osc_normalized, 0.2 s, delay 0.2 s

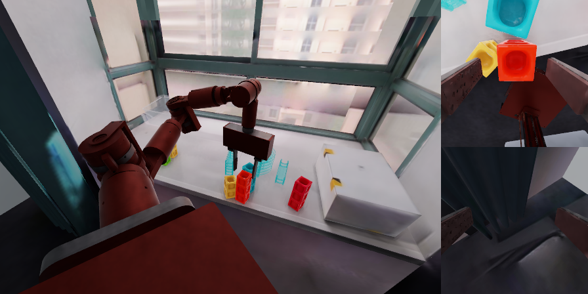R 613 -404 -99, 76 1 -65, 1 -100 0, 94. L 415 429 152, 1 0 -100, 42 -91 1, 70. Base. Head 58 33. Camera 78 45 589, 43 71 -55, 86 -52 0

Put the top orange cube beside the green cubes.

[0.000, 0.000, 0.000, 0.000, 0.000, 0.000, -1.00, 0.001, 0.000, -0.062, 0.000, 0.000, 0.000, -0.47, 0.000, 0.000, 0.000, 0.000, 0.000]
